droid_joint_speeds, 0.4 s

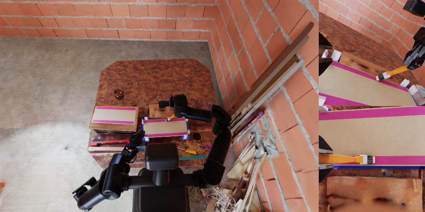R joints -85 -32 91 -101 -1 67 83, 488 -134 182, -2 -2 -100, 100 2 -2, 17. L joints 24 46 -28 -153 -36 44 -11, 361 122 172, 86 -39 -32, -47 -41 -78, 14. Camera -90 4 1328, 49 -1 -87, -4 -100 -1

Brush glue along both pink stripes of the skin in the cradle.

[0.00, -0.36, 0.01, -0.09, 0.01, -0.27, 0.00, 1.00, 0.00, 0.00, 0.00, 0.00, 0.00, 0.00, 0.00, 0.86]
